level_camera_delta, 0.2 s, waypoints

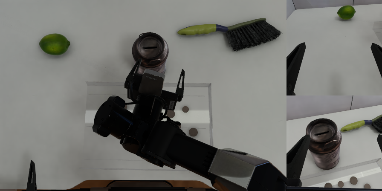R 29 666 232, 27 27 93, 96 -2 -27, 97. L -326 752 22, 0 5 100, 100 7 -1, 97. Camera 876, -1 97 25, 100 1 0

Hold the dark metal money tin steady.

R479506506502503500500
